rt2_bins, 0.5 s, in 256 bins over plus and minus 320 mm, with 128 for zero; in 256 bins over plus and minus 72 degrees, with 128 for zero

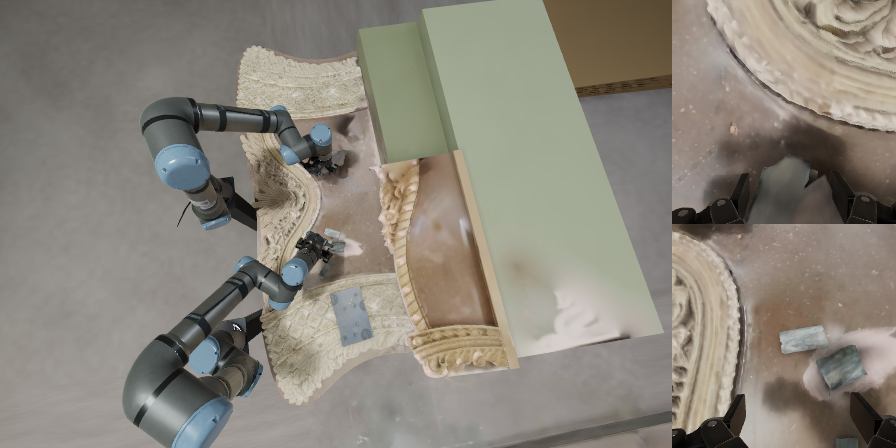R 449 5 95, 25 35 -90, 80 -59 0, 87. L 522 360 46, -1 0 -100, -76 65 1, 70. Camera 496 -124 1191, 3 19 -98, 99 -16 1

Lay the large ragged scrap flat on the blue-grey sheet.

0 128 128 128 128 128 128 0 129 117 139 128 128 76 166
